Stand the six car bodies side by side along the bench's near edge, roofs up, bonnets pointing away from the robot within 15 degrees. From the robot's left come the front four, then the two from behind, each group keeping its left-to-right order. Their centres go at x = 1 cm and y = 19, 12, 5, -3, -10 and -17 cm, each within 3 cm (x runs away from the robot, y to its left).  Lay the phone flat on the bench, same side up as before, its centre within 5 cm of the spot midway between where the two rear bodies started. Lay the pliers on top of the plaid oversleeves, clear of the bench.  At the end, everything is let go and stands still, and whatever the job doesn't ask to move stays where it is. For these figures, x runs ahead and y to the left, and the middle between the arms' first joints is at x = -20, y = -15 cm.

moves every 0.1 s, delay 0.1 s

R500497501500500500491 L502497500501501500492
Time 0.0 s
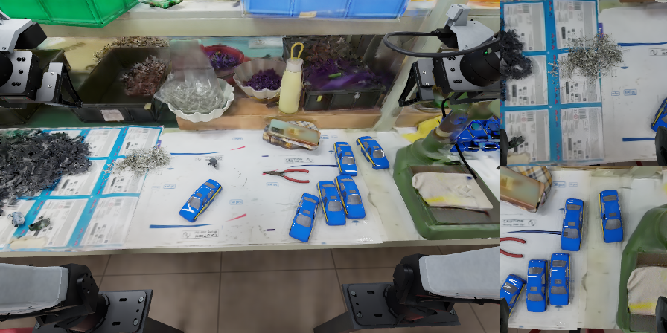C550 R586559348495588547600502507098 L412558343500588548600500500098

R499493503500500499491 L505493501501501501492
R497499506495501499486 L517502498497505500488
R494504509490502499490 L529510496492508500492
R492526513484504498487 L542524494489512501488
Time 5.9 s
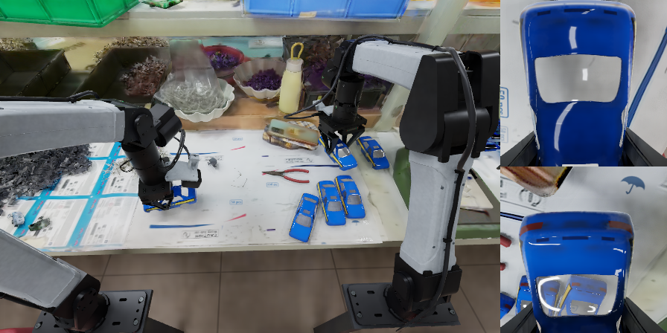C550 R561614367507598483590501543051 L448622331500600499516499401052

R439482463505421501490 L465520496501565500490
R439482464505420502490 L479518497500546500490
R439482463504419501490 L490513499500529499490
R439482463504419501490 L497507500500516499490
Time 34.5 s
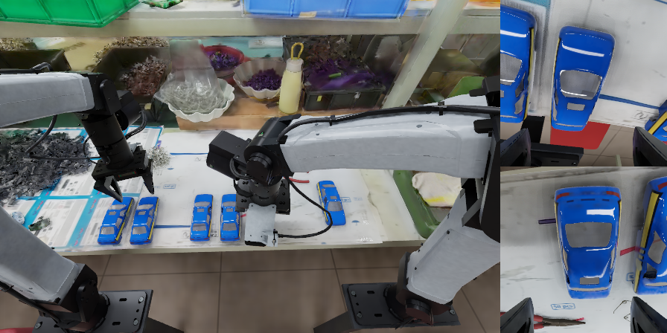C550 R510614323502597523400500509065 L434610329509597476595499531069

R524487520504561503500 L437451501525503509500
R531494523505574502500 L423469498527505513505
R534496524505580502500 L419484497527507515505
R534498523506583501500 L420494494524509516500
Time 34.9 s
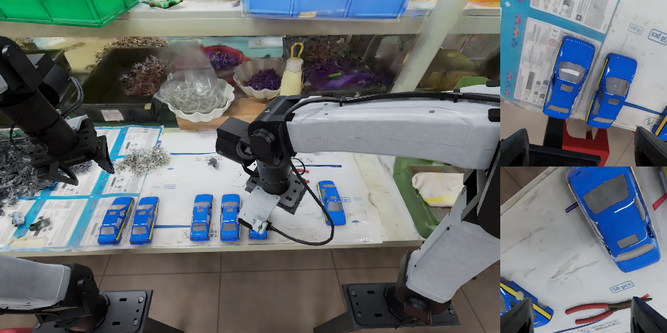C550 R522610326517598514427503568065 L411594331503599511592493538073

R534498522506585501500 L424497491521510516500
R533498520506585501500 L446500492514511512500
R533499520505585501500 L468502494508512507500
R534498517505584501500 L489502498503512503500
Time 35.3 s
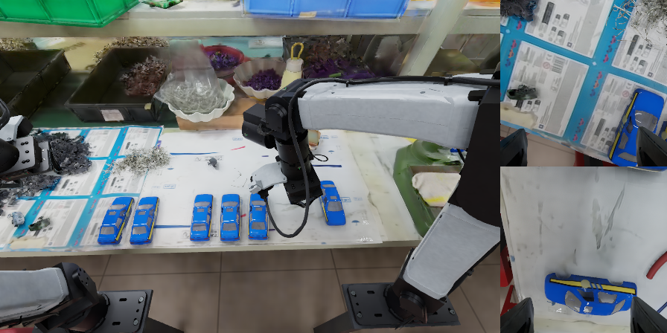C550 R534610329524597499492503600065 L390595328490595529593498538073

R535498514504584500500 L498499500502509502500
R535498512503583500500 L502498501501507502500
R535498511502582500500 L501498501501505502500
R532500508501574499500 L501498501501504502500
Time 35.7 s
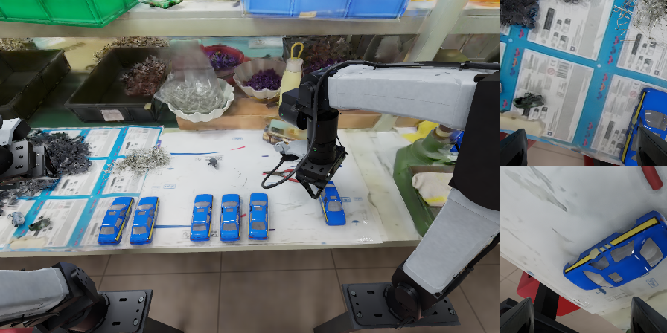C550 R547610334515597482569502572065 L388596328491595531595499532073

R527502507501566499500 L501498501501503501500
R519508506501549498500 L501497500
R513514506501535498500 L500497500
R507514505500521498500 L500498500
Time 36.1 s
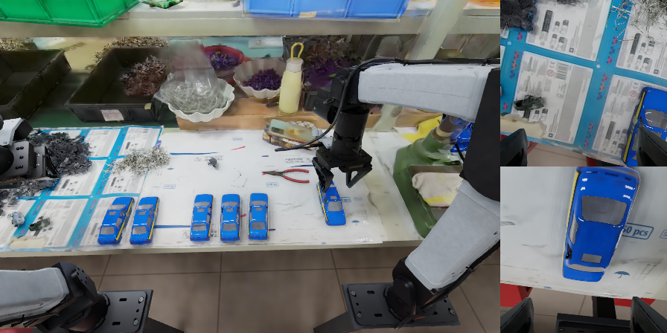C550 R555613335502597475598502519065 L388596328491594532596499529073

R506513504500513498500
R505509505500508498500
R505506504500505497500
R505504505500504497500
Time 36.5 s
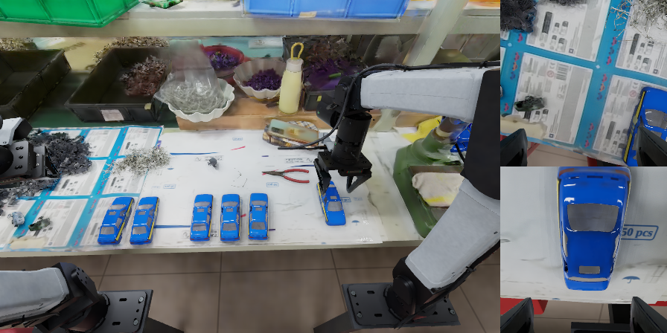C550 R555616335499597474600503507065 L388595328491594532596499529073

R505504505500503497500
R505504505500503497500
R505504505500503497500
R505503505500502498500
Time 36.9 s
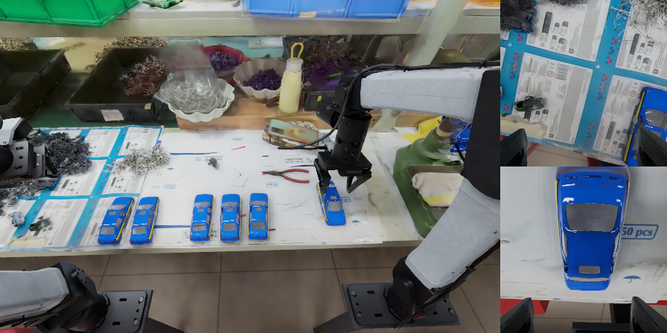C550 R555616335499597474600502506065 L388595328491594532596499529073

R504502504
R503500504
R502500503
R501500503
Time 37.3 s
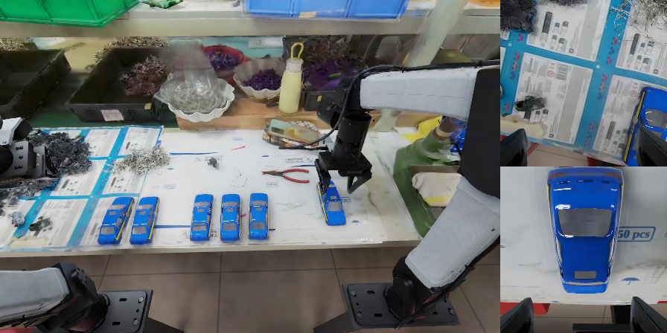C550 R556617335500596473600502504065 L388595328491594532596499529073

R501499503
R500499502
R500499502
R499498502
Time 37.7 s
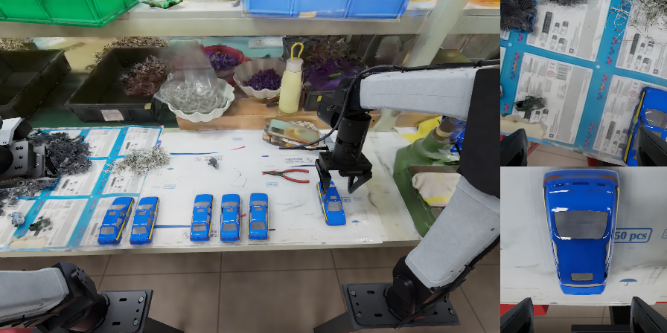C550 R557617336500596474600501504065 L388595328491594532596499529073

R499498502
R499498502
R499499502
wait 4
R500504501
R500507501
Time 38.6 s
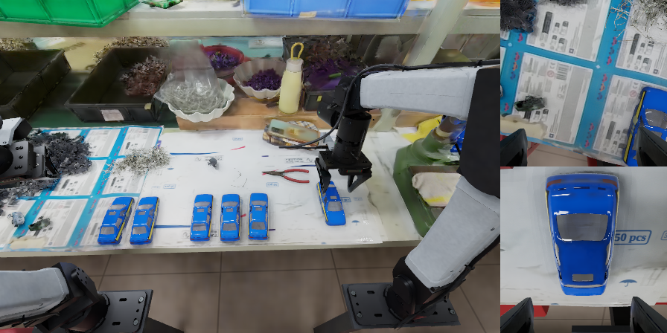C550 R556617336500597474600501504065 L388595328491594532596499529073

R501516501
R502523499
R503529494497500499500
R504531488495500498500
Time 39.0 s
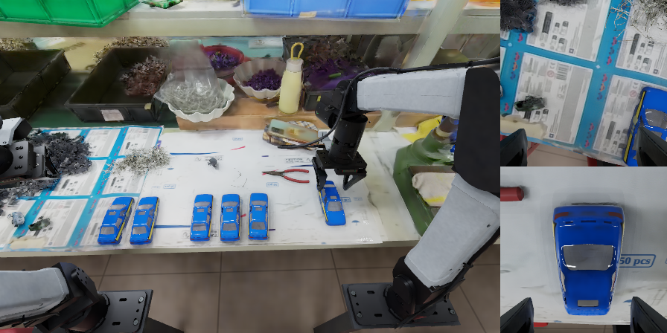C550 R555622340499598478600502504065 L388595328491594532596499529073

R504526487495500498500
R504520487496500498500
R504513488496500499500
R504508488496500499500
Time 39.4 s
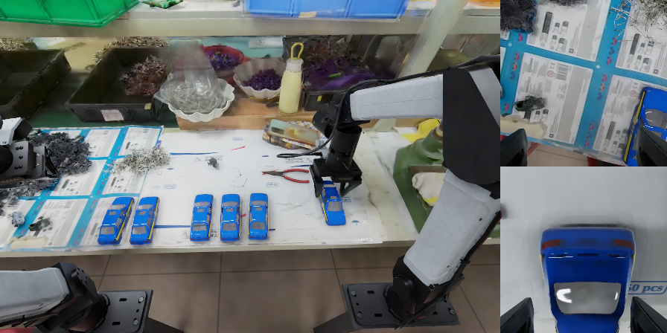C550 R556628340499597477600502504065 L388595328491594532596499529073

R503507489496500499500
R503506489497500499500
R503506489497500499500
R504506489497500499500
R503503492
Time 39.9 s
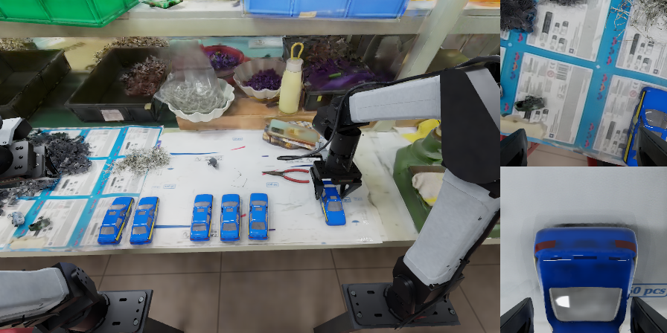C550 R556629338500597476600501504065 L388595328491594532596499529073

R501501495
R501500498
hold
hold
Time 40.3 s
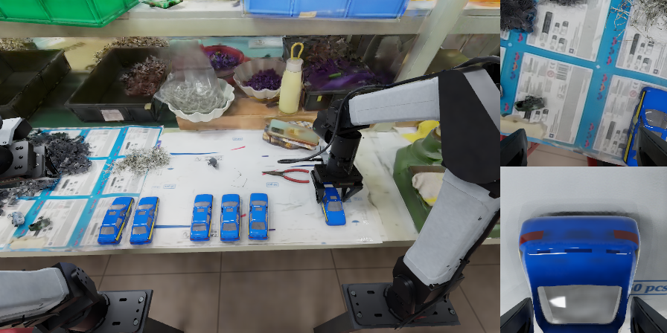C550 R556630337500597474600501504065 L388595328491594532596499529073

hold
R500500500500500500460
R500500500500500500460
R500499500500500500460
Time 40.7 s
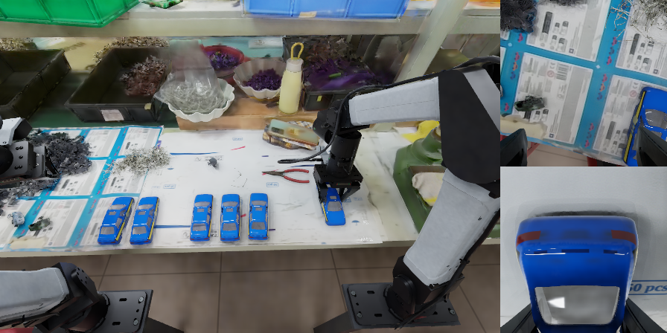C550 R557630337500597474600501504051 L388595328491594532596499529073

R500499500500500500460
R498486505503500501460
R497473510505500502490
R494458509505497502490
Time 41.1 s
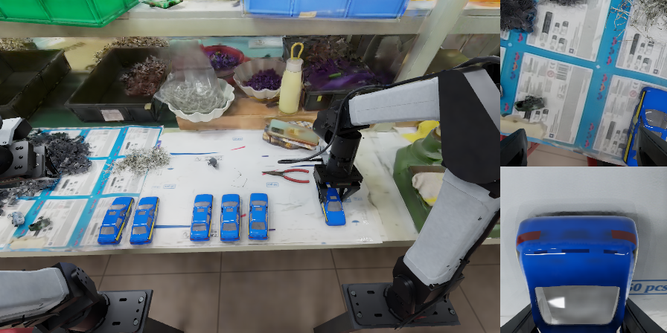C550 R557629336500596473600501504051 L388595328491594532596499529073

R489447512507494502490
R475456509506482502490
R463470505504471502490
R443484499503453502490
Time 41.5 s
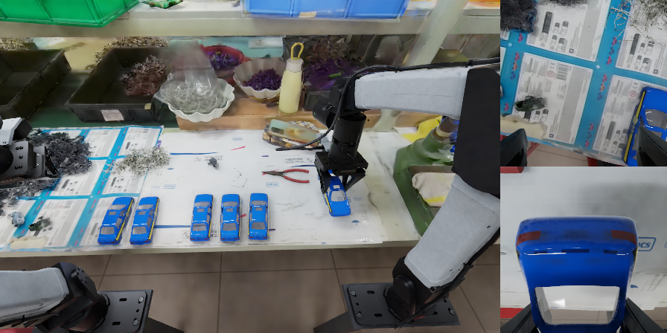C550 R553617337503597475599500512051 L388595328491594532596499529073

R432492496502441501490
R423497494501431500490
R421497493501426499490
R420496494501424499490
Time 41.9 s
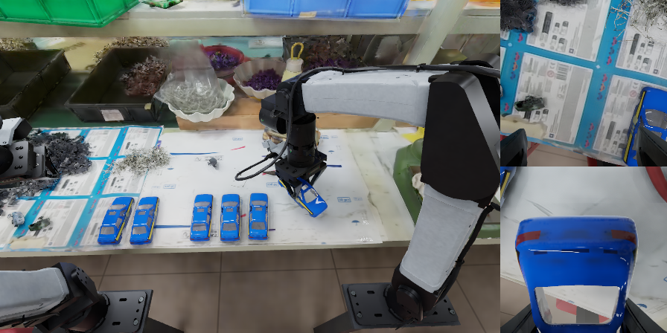C550 R530614333515597483574501567051 L388595328491594532596499529073

R420496495502422499490
R420497495502421499490
R420497495502420499490
R420497494502419498490
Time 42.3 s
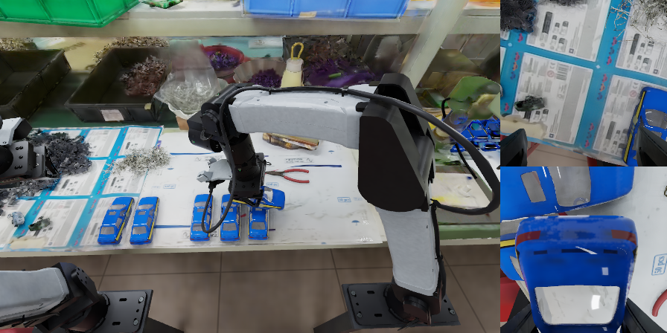C550 R503614330522598501503498600051 L388595328491594532596499529073

R419497493502419497490
R420497492503419496490
R420497491503418496490
R430501491506424498490
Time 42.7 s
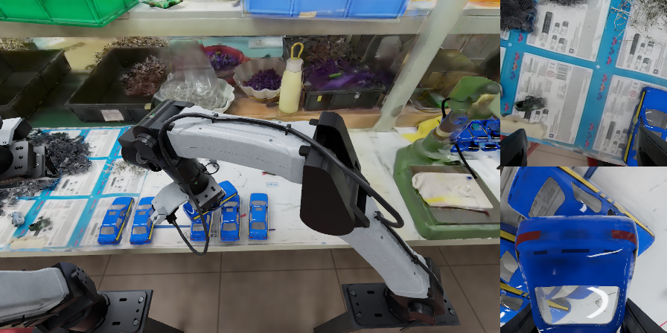C550 R472613326510597520423495564051 L388595328491594532596499529073

R437507492507431501490
R455514493506446499490
R467521494505459496490
R481530495502474494490
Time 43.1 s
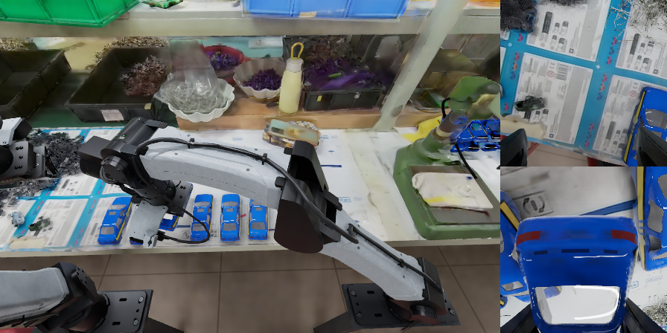C550 R456616324493596528401489511051 L388595328491594532596499529073

R488535495500484493490
R494531495499491494490
R496527494499494495490
R496516494500496498490
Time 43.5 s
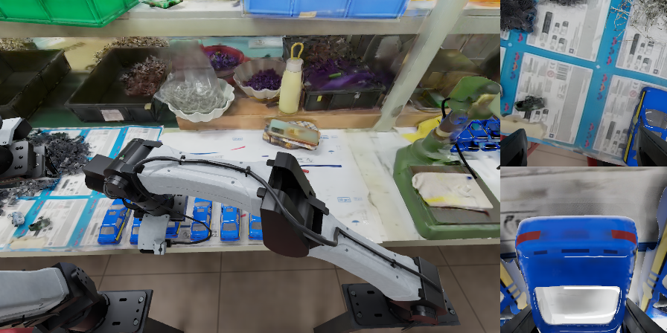C550 R455626324497596526400497500051 L388595328491594532596499529073

R495509494500497499490
R498507494500497498490
R498505494500497498490
R498505494
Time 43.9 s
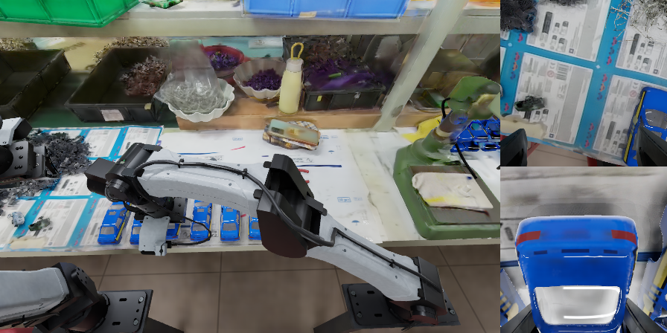C550 R454628325496596527400496499051 L388595328491594532596499529073

R498505494
R498504495
R498503497
hold
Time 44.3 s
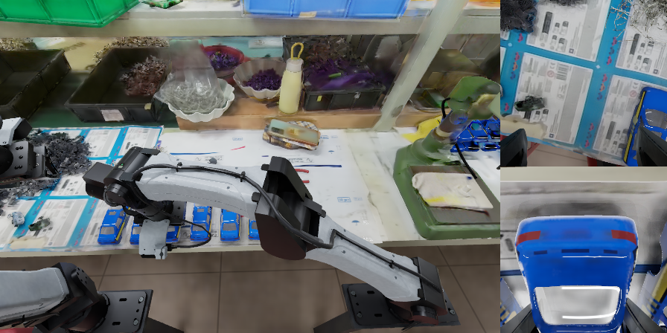C550 R453629323497596526400498497051 L388595328491594532596499529073

R499498501
hold
hold
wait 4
R500500500500501500515
